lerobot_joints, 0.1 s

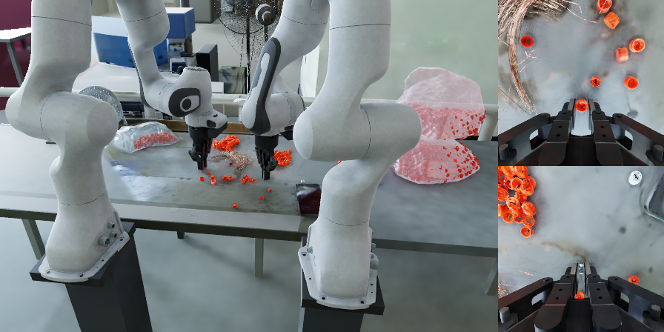R joints 17 15 10 -152 -12 167 53, 360 -109 24, 0 0 -100, -87 -50 1, 7. L joints -14 18 -10 -147 12 164 25, 398 114 25, 0 1 -100, -96 26 0, 14. Camera -701 -175 666, 86 10 -50, 12 -99 0
{"right_j1.pos": 17.4, "right_j2.pos": 15.4, "right_j3.pos": 9.7, "right_j4.pos": -152.1, "right_j5.pos": -11.8, "right_j6.pos": 166.8, "right_j7.pos": 52.9, "right_grip.pos": 9, "left_j1.pos": -14.1, "left_j2.pos": 18.2, "left_j3.pos": -9.8, "left_j4.pos": -146.7, "left_j5.pos": 12.1, "left_j6.pos": 164.1, "left_j7.pos": 24.9, "left_grip.pos": 17}

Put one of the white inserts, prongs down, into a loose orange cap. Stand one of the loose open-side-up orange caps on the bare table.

{"right_j1.pos": 17.0, "right_j2.pos": 14.9, "right_j3.pos": 10.3, "right_j4.pos": -152.3, "right_j5.pos": -11.4, "right_j6.pos": 166.4, "right_j7.pos": 52.7, "right_grip.pos": 0, "left_j1.pos": -14.1, "left_j2.pos": 18.1, "left_j3.pos": -9.8, "left_j4.pos": -146.7, "left_j5.pos": 12.1, "left_j6.pos": 164.1, "left_j7.pos": 24.9, "left_grip.pos": 0}
